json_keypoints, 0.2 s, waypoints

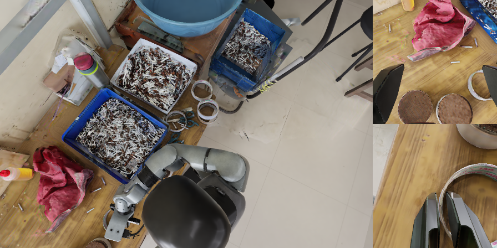R 143 218 20, -29 58 -76, 90 44 -2, 8. L 215 364 205, 71 -34 -62, -40 -92 4, 82. Camera 92 -36 794, 16 -20 -97, -75 -66 1
{"right": {"points": [178.0, 148.9, 111.3, 129.9, 212.0, 20.2, 155.4, 224.3, 19.7]}, "left": {"points": [129.2, 404.6, 278.9, 194.4, 317.6, 207.0, 234.6, 411.0, 202.5]}}

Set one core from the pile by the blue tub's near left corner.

{"right": {"points": [172.5, 151.4, 111.0, 118.4, 210.6, 19.3, 156.2, 229.7, 19.1]}, "left": {"points": [129.3, 404.4, 279.0, 194.4, 317.4, 207.1, 234.7, 410.8, 202.7]}}
